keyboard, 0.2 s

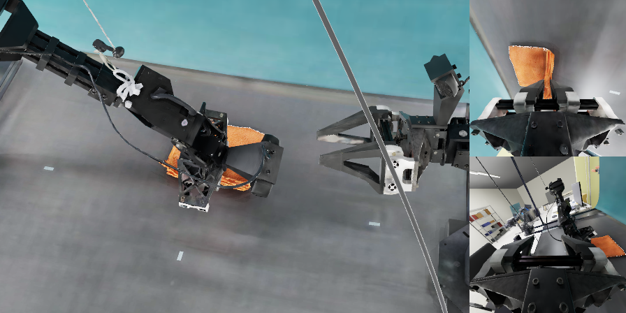R 125 740 696, -100 2 6, 6 36 93, 66. L -43 983 868, 5 90 44, -21 44 -87, 8. Camera 1027, 0 74 68, 100 0 0

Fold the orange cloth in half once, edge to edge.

L> d4 r14 w21 k8 j1 x8
